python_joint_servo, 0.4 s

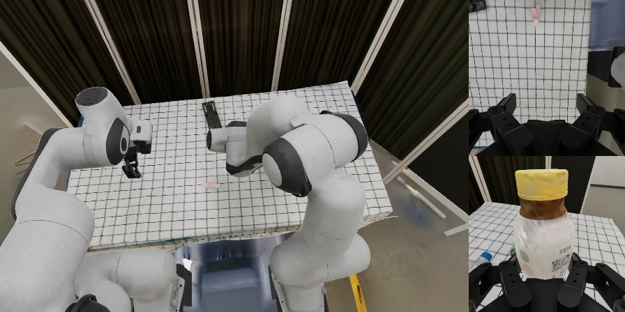R joints 5 17 19 -134 -68 103 104, 469 -257 158, 17 -87 -46, -98 -20 3, 57. L joints 1 -40 0 -153 0 113 45, 337 257 321, 1 0 -100, -100 -1 -1, 85. Camera -109 -39 1114, 49 -2 -87, -7 -100 -2
right.servo_j([0.091, 0.291, 0.330, -2.344, -1.192, 1.803, 1.813])
right.gripper.move(0.057)
left.servo_j([0.010, -0.701, 0.005, -2.667, 0.003, 1.978, 0.793])
left.gripper.move(0.085)

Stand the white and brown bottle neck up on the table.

right.servo_j([0.121, 0.386, 0.309, -2.287, -1.296, 1.695, 1.895])
right.gripper.move(0.017)
